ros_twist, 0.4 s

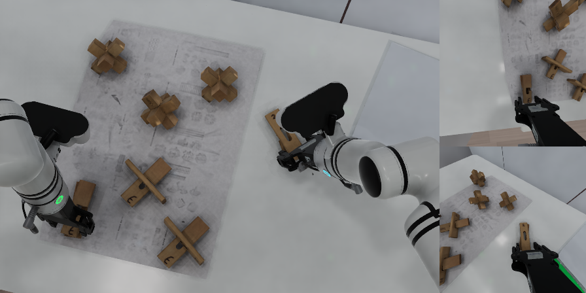R 459 -73 30, 28 29 -92, 72 -70 0, 46. L 241 255 34, -14 1 -99, -2 -100 0, 45. Camera 157 -17 949, 28 7 -96, 26 -97 0

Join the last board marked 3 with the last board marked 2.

right_twist: {linear: {x: 0.001, y: 0.002, z: -0.012}, angular: {x: 0.00, y: 0.00, z: 0.00}}
right_gripper: {position: 0.043}
left_twist: {linear: {x: 0.000, y: 0.001, z: -0.014}, angular: {x: 0.00, y: 0.00, z: 0.00}}
left_gripper: {position: 0.042}
